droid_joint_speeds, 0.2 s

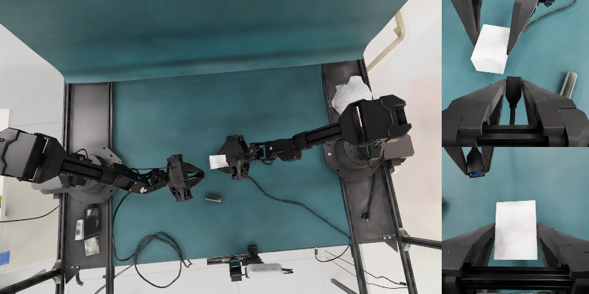R joints 0 16 37 4 -16 -5, 5 12 56, 1 78 -63, 100 0 1, 42. L joints -17 0 55 -55 -26 35, -40 87 82, 14 -78 -61, -98 -17 0, 16. Camera -154 16 1007, 22 -1 -98, -9 -100 -1

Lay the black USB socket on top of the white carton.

[0.22, 0.17, -0.24, 0.13, 0.14, -0.12, 0.52, 0.00, -0.06, 0.03, -0.05, 0.01, 0.05, 1.00]
